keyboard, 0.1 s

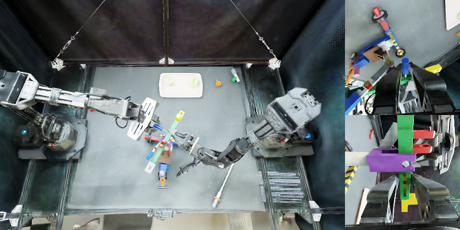R 8 788 289, -87 -1 50, -2 -100 -5, 18. L -47 780 306, 38 91 14, 45 -31 83, 12. Camera 974, 1 91 42, 100 -2 0

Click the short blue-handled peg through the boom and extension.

R> x18 L> d1 x12
